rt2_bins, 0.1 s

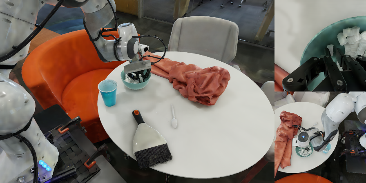R 623 86 23, 17 -17 -97, -73 64 -24, 18. Camera 28 -496 701, 51 54 -67, 72 -69 -1

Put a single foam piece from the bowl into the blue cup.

0 128 128 128 128 128 128 255
